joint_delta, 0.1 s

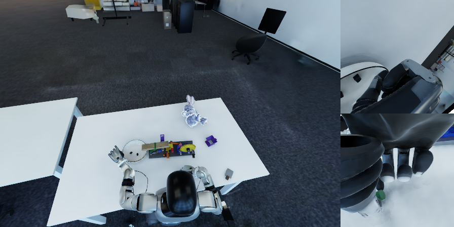R joints 3 -29 6 -26 -27 -26 66, 168 -54 14, -46 34 -82, -60 -80 1, 17, tips 7 -81 133, 6 -111 132, 13 -77 86, 27 -80 86, 39 -82 70. L joints -9 41 -4 8 34 40 15, 357 384 79, 76 13 -63, 42 63 65, 32, tips 7 70 135, 3 116 134, 10 78 86, 25 81 82, 38 84 71. Camera -129 50 1011, 66 -4 -75, -4 -100 2

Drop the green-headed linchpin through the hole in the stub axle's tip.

R511507509507487488489502t500499500i500501500m500500500r500500500 L500500500500500500500504t500501500i500500500m500500500l500500500
